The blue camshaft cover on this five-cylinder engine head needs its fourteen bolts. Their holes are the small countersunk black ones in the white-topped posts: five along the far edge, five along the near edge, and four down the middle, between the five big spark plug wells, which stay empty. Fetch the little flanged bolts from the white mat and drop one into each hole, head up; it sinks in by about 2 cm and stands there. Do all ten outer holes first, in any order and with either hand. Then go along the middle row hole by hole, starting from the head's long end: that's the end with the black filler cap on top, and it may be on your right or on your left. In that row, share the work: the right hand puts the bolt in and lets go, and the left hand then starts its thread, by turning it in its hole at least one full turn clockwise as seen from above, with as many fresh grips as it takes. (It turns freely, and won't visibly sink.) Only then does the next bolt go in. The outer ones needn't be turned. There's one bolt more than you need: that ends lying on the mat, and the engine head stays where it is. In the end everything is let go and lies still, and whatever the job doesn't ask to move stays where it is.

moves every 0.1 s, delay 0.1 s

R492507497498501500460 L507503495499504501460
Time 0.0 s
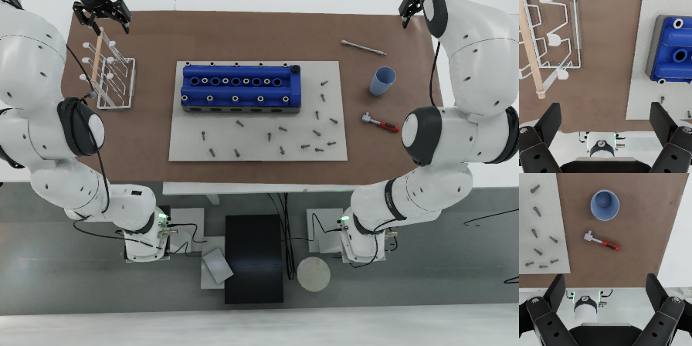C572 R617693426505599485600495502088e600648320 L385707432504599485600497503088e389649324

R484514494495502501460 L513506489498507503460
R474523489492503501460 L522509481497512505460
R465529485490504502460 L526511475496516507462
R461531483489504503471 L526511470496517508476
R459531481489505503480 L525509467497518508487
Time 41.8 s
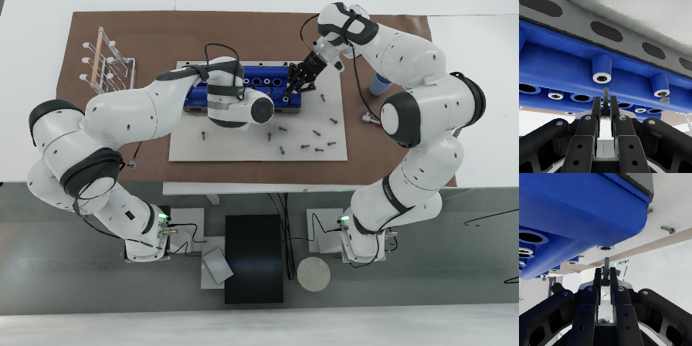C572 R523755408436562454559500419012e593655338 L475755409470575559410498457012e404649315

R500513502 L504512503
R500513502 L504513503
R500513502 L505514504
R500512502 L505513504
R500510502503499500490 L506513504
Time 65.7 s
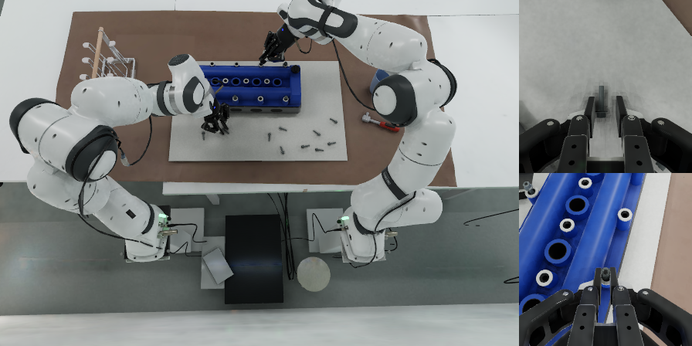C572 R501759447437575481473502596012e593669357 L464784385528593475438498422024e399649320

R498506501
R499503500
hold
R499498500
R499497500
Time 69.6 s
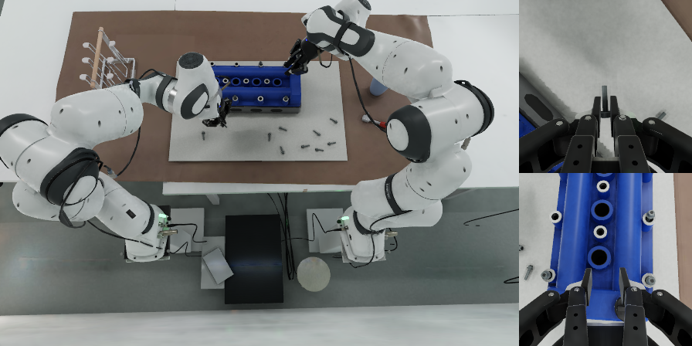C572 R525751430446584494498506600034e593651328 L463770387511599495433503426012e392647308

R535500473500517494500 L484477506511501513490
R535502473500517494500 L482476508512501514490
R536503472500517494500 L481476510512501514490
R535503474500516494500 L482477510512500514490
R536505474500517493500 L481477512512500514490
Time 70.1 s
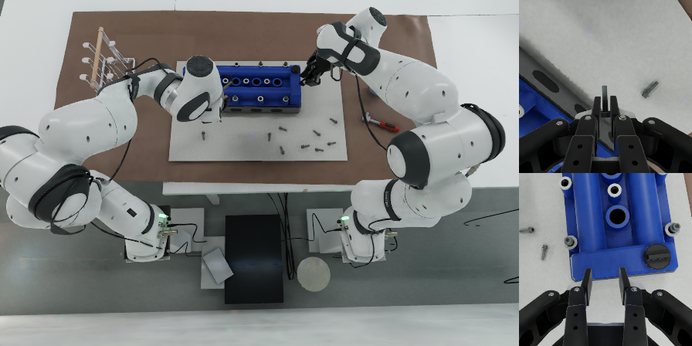C572 R539752420452588500514508599034e590647312 L459762389497599510429504429012e389647301

R536506474500517493500 L480476514513500514490
R533507475501516494500 L481477515513500513490
R534509475501516494500 L480477517513501513490
R535511475501517494500 L479478518514501514490
R533511476501516494500 L479479517513500513490
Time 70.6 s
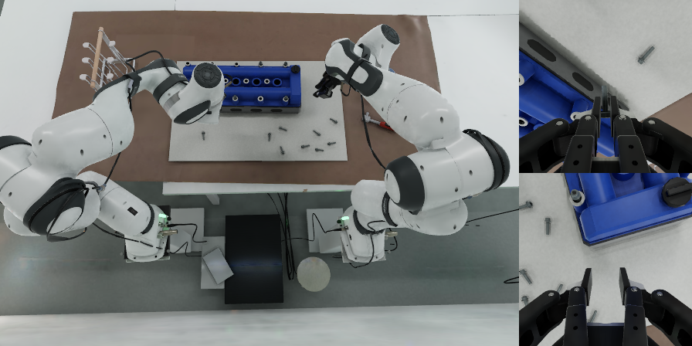C572 R552756410460591505530508595034e587647298 L453755393483595524426504432012e388647295

R532514477501516493500 L478481517514500513490
R532517477501516493500 L477482518514500514490
R529518479501516493500 L477484517514501513490
R528523481501516493500 L474485519515501514490
R527527483501517492500 L470486520517502515490
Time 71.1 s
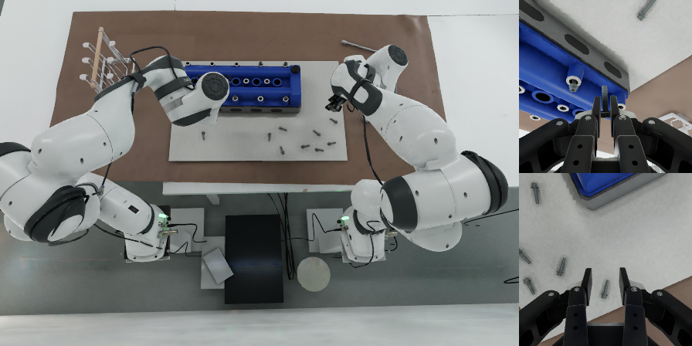C572 R565764401468594509545507589034e585648289 L446750399470587539424503435012e388647292

R519521488501514494500 L475489516514501512490
R514522491501513494500 L473492517515501513490
R510522495501512494500 L471493520517502514490
R506521498502511495500 L470497522519502515490
R502520501502510496500 L471502521519503515490
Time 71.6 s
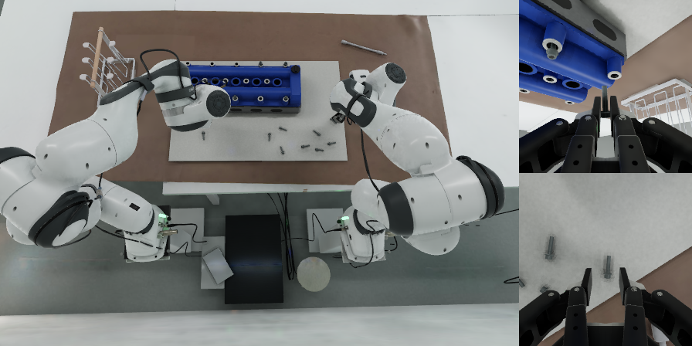C572 R572774395477597512558504581034e583648287 L435747405458573554421500438012e390648290

R499516503501507497500 L479507517517503513490
R496513505501505499500 L486511514515503512490
R495509507501504500500 L494513511511502509490
R494507508501504501500 L499513510509502507490
R494505508501503501500 L504512510506501504490
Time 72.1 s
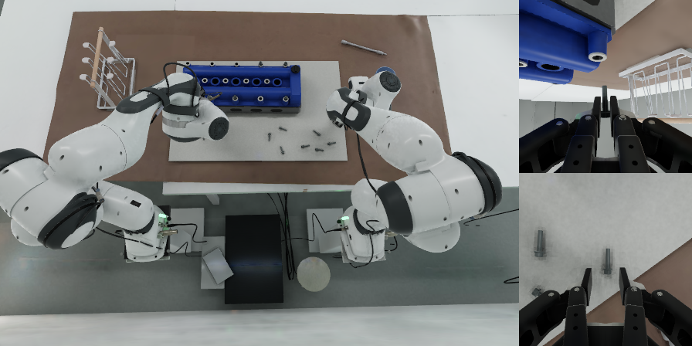C572 R574779393481597513562501579034e582648288 L426750409449554567419498441012e393648289

R494503507 L505510510504500502490
R493502507 L506508510
R493502508 L507506510
R494504508 L507504510
R494507506e496499513 L508503510
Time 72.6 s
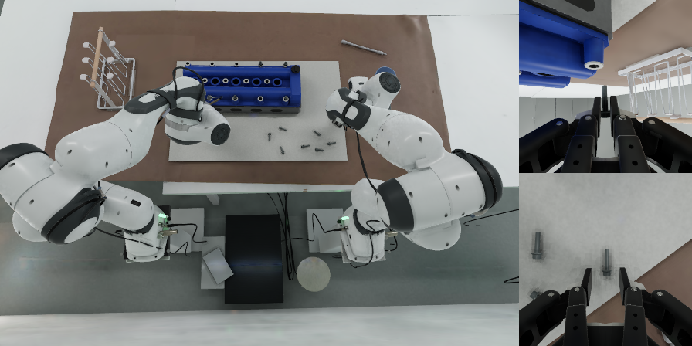C572 R574779394481597514563501578034e583648289 L425752409448551568419497441012e395648292

R495509506e497499515 L508502510
R495510505 L508502510
R496508506501500500491 L507503509
R496506506501500500491 L506503507
R496505505501499500491 L504502505
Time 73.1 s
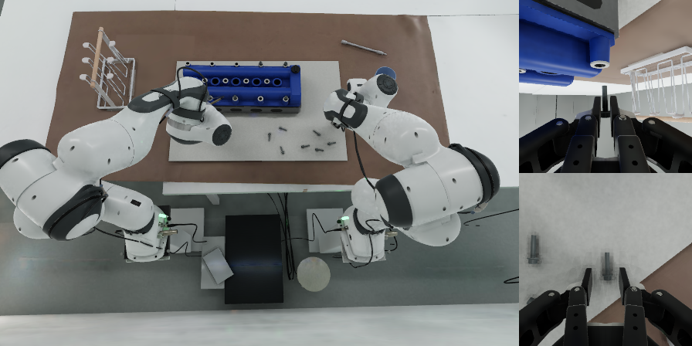C572 R574782394482597514564501577029e582648292 L427753410448549570419498441012e396647294

R496504505 L502501503
R496504505
R496504505 L499498499
R496504505 L498497498
R496505505 L498497498
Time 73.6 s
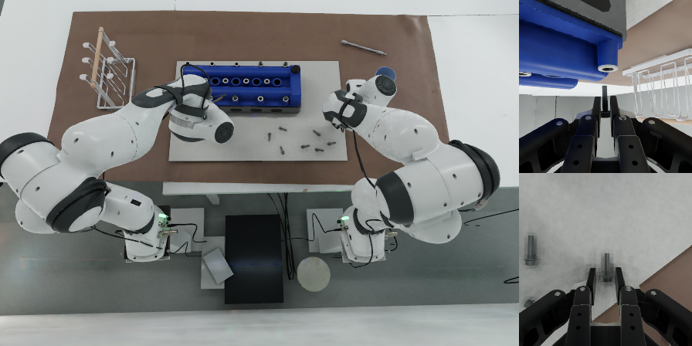C572 R574783394482597514564501577024e582648293 L428754412448550569419498441012e397647297

R496504505 L498497498
R496503505 L498497498
R496502505 L498497498
R496501505 L498497498
R497501504 L498497498
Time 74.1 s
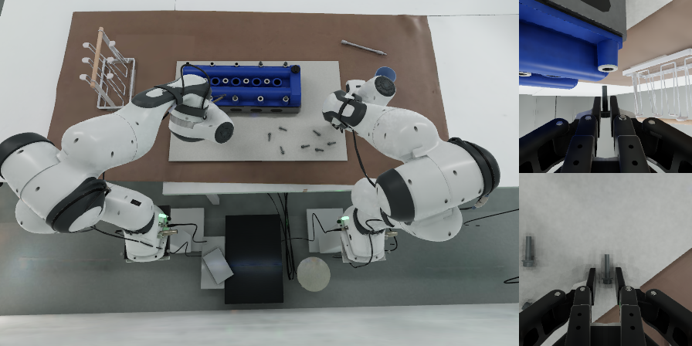C572 R573784394482597514564501577024e583647295 L428754412448550569419498441012e397647297

R497500504 L498497498
R498499504 L498498498
R498499503 L498498498
R498499503 L499499498
R498499503
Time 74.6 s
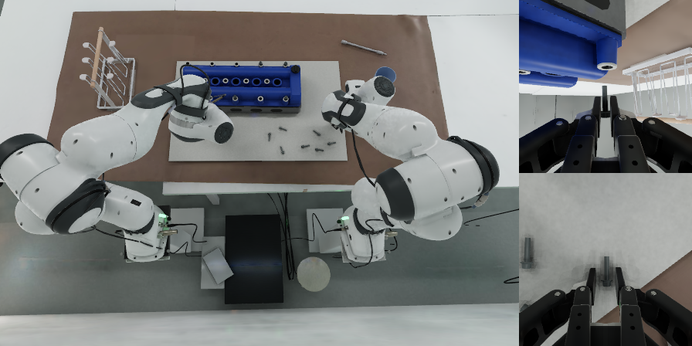C572 R573785395482597515564500577024e583647296 L427753412448550570419498441012e397647296

R498499502
hold
hold
hold
hold
R500500499500500500475 L501507500
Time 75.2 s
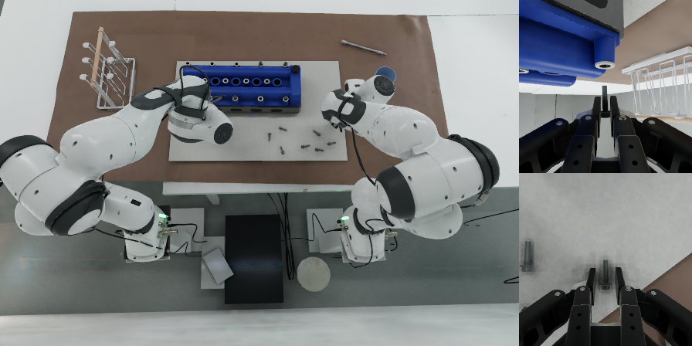C572 R572784395481597515564500577024e583647296 L427753411448549570419499441012e396647296

R501500499500500500475 L501513500
R501500499500500500476 L501512500
R501500499500500500488 L502511501
R501499499500500500488 L503510502
R501498499500500500488 L503508503
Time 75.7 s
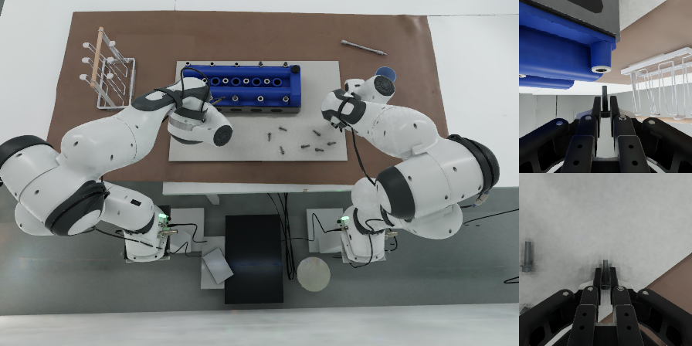C572 R572784395481597515564500577012e583647296 L427754411448549570419498441012e397647296

R500492499497503501490 L503508503
R500487499494506501490 L503508504
R498475499488511501490 L503508503
R497465500484516500490 L503508503
R495459500481519499490 L503506503
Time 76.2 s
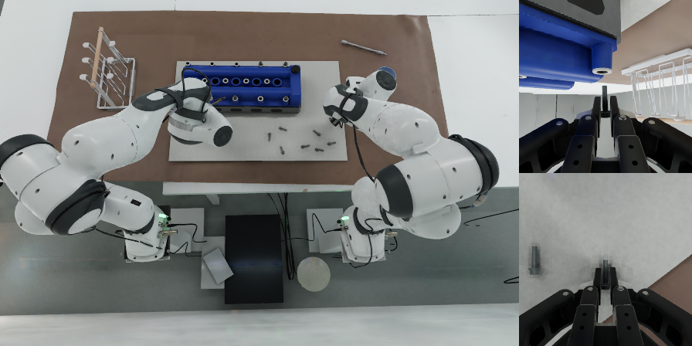C572 R571782396478597509567508573012e582647296 L427755411448549570419498441012e397647296

R493457499481520498490 L503503503
R491459498480520497490 L503500504
R489462498479520497490 L502498503
R487466499479520497490 L500498502
R485469501479520497490 L499499501
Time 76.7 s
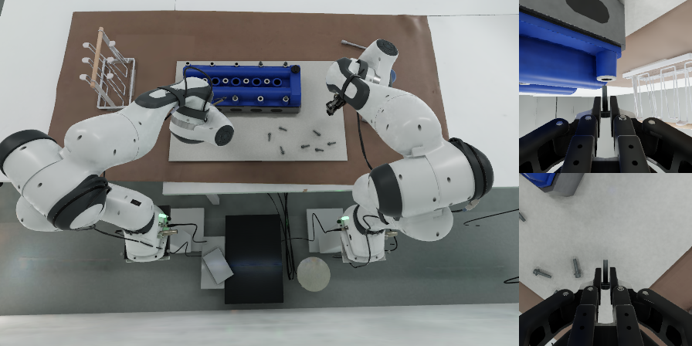C572 R565769396474596493580525554012e580648296 L428756411448550570419498441012e397647298

R482474503478519497490
R479478504477519498490
R478481506476519498490
R477482507476520499490
R476484508476520498490
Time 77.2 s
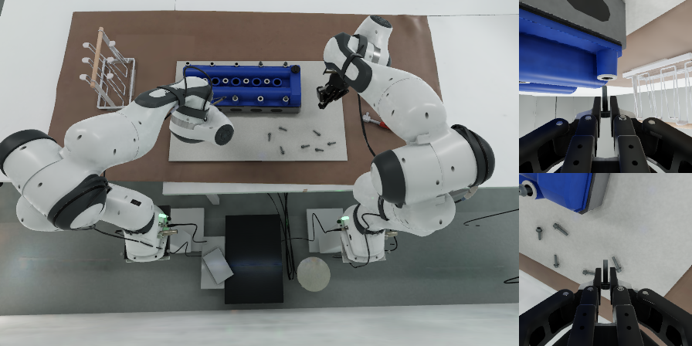C572 R555758397469592476589537527012e582647302 L428756412448550570419499441012e398647298

R476485508476519498490
R475487508476519498490
R475488508476519498490
R474489508476519498490
R472490507476519498490
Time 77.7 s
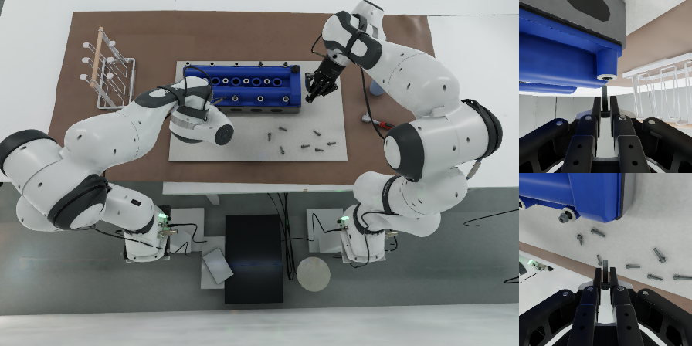C572 R541751400457581461590544491012e591648318 L428756412448550570419499441012e398647298

R470491507476519498490
R467492507476519499490
R464493506476519500490
R463494506476519500490
R463496506476519499490
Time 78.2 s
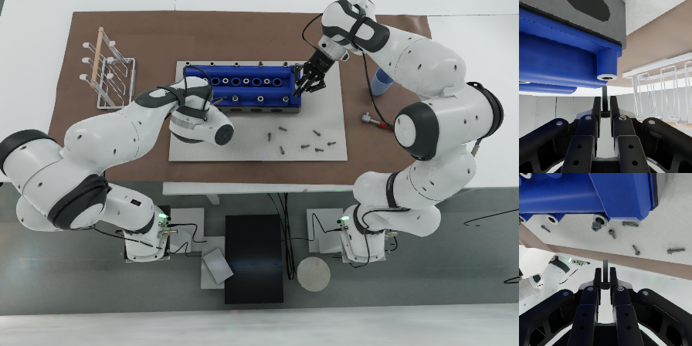C572 R529748403445568453583540460012e598651330 L428756412448550570419499441012e398647298

R464497506476519499490
R463500507476520499490
R463503508476520499490
R463507509477520498490
R463509509477519498490
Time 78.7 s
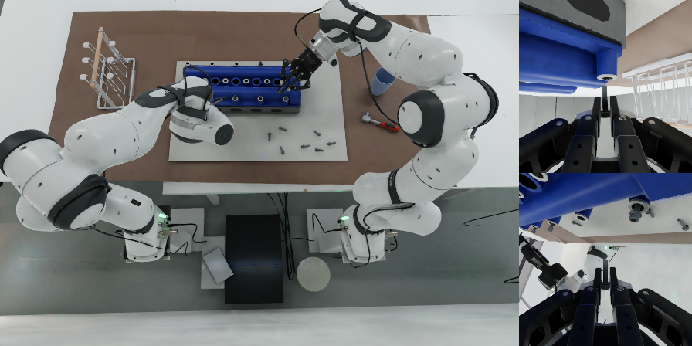C572 R515745405430552451569528433012e602655339 L428756412448550570419499441012e398647298

R474509507483514497490
R477511506484513497490
R479512506484512497490
R481512504486511497490
R484516502486510497490 L499501500
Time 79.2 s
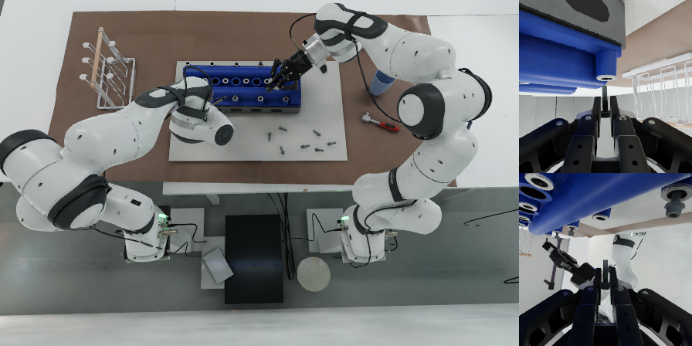C572 R505746408421541455555515418012e603659344 L428756411448550570419498441012e398647298

R487517501488509497490 L499502500
R489518500488508496490 L499503500
R493517498491506496490 L500503500
R495517497491506496490 L500505500
R496518496492506496490 L500507500
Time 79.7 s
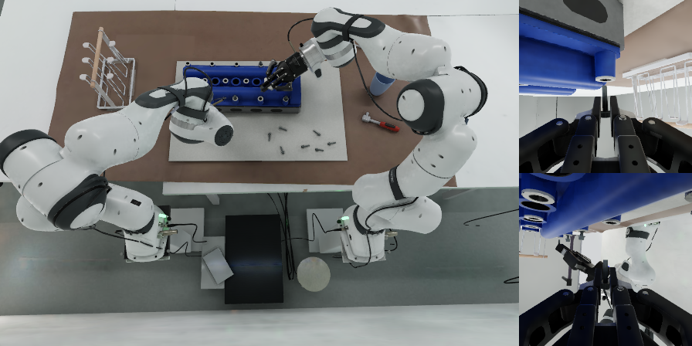C572 R500748410416535458548508412012e604661348 L427757411448549570419498441012e398647299

R497517495493505495490 L500507500
R498517495494503495490 L500507501
R499516495495502495490 L501507501
R499515495495502495490e493500501 L501507501
R499514495496501495490 L501506501
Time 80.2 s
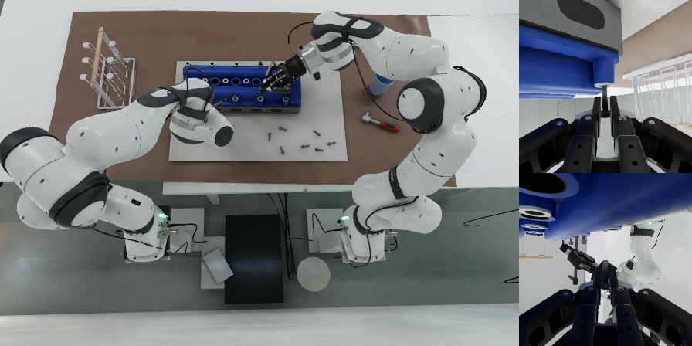C572 R499750410415533459544505411012e604662349 L427758411448550570419496442012e398647300

R500513495496501495490 L501505501501499498490
R500511495496501495490 L501503501502499497490
R501510496497501495490 L501502501502499497490
R501509496497501495490 L501502500502499497490
R501508496497501496490 L501502500501499497490
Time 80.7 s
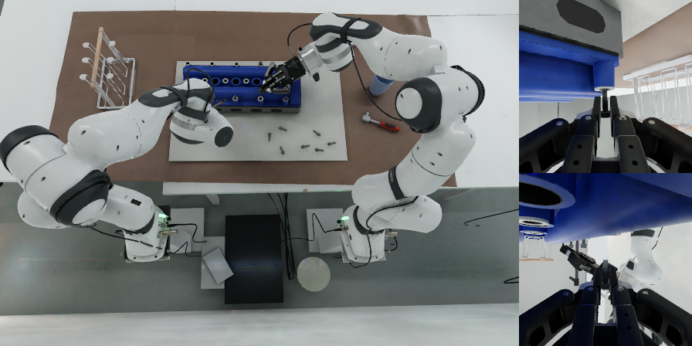C572 R499752410415533459544503410012e603662350 L427759411448550570418496442012e398647301

R501506496498500496490 L501502500
R501504497 L501502500
R502503498 L501502500
R503502498
R503501498
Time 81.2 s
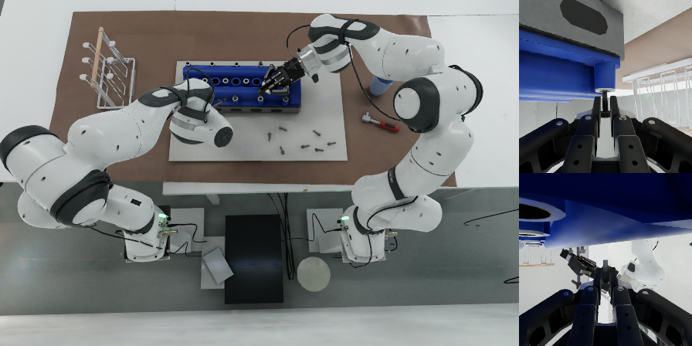C572 R498753409415534459543499410012e602663350 L427759411449550570419498441012e398647301

R503501498
R503501498
R502501498
R502500498
hold
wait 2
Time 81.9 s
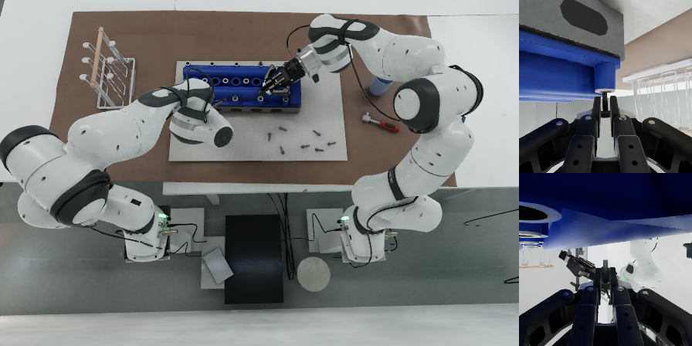C572 R499754409416536459544499410012e602662349 L427760411449550570419499441012e398647301

hold
hold
hold
R501505501 L501500500500500500515
R501510502 L501500500500500500515
R501509502 L501499500500500500515
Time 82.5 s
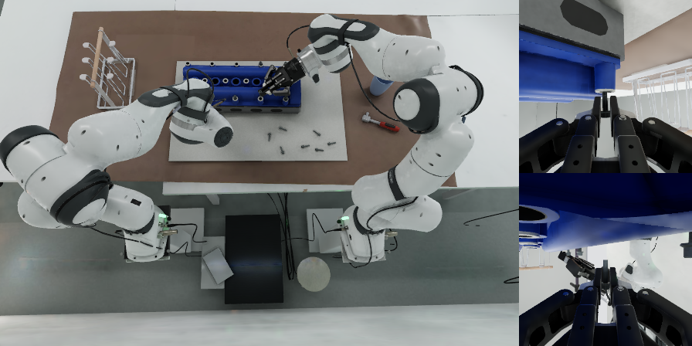C572 R499754408416536459544499410012e602662349 L427760411449550570419499441012e398647301

R499507502 L499497500500499501507
R498505502 L499494500498500500506
R497504502 L499490500495501499506
R497503503 L500484497490502497506
R497503503 L500477494485503495500
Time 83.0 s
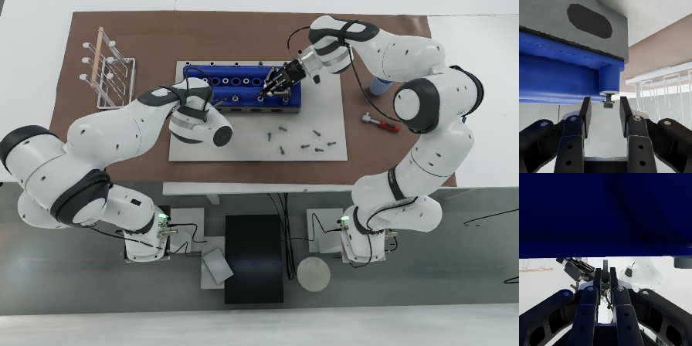C572 R500756408417537459544499410012e602662349 L429760412451553569418498443033e398647300

R497503503 L501471488483504494500
R497502502 L503467483483505494500
R497501502 L505469477484506493500
R497500503 L508474473483507493500
R497498503 L509481471483507493500
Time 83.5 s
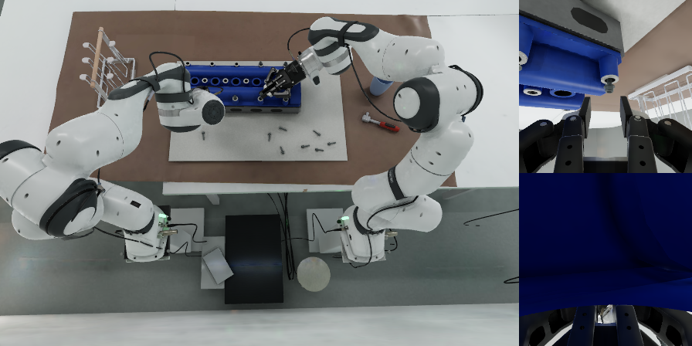C572 R500757408416536459543498410012e603663350 L430755410458571557415492448033e392647294

R498497503 L509487469482507492500
R498497502 L509492469481506492500
R499498501 L509494468481506493500
L508497468481506493500
L509498468480507493500
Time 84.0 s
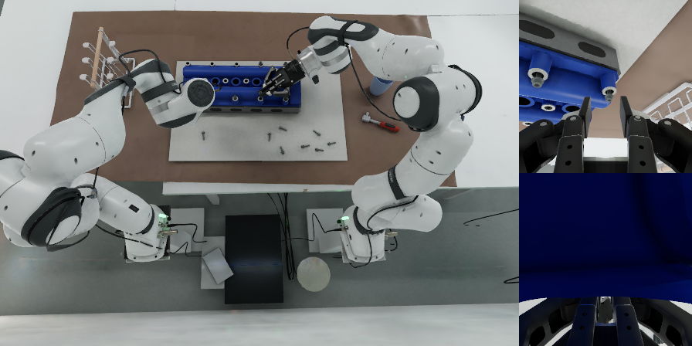C572 R499756409416536459544499410012e603663351 L434753403470585543411490456033e385648290

L509500468480507493500
L510501468479507493500
L510504468479507492500
L511506469479507492500
L511509471479507492500
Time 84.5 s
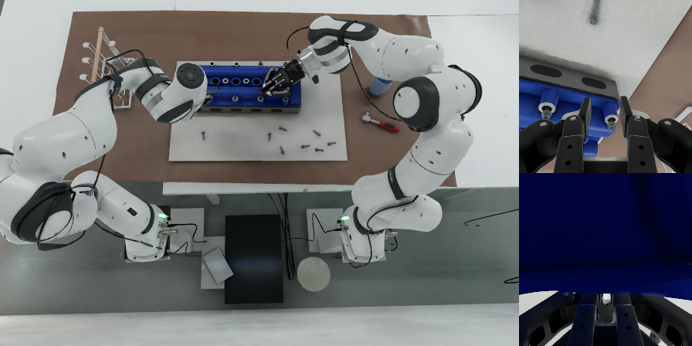C572 R499756409416536459544499410012e603663351 L437756395480595524407489465033e381648292

L512512473478507492500
L513515475478508492500
L514517478477508492500
L515519480477508492500
L515519481477508492500
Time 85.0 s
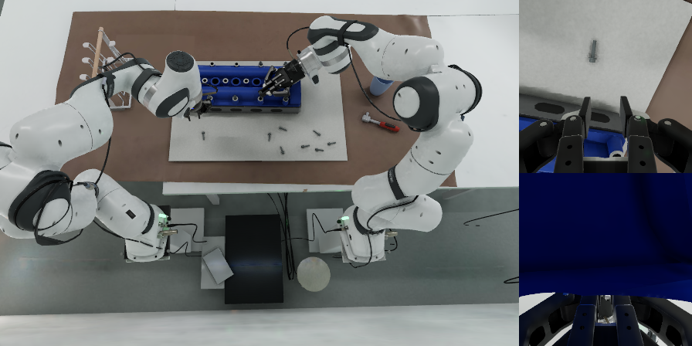C572 R499756409416536459544499410012e603663351 L439761388489599503404491474033e380647297

L515519483477508491500
L514519484477508491500
L514522485478507491500
L514524485478507491500
L515523487480507492500
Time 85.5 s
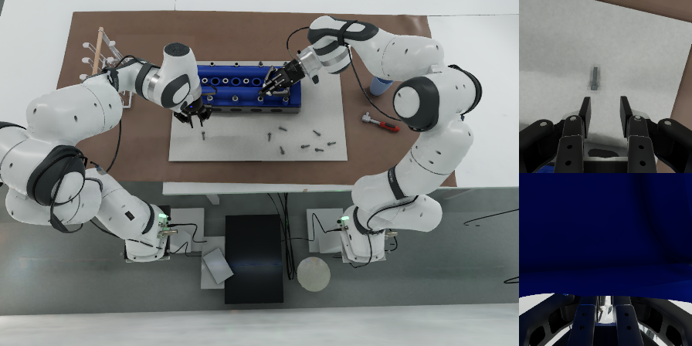C572 R499756409416536459544499410012e603663351 L440769385496598483402493481033e385647307

L515521489482507492500
L515515491486506493500
L514510491488505493500
L514504491491503494500
L514500491493503494500
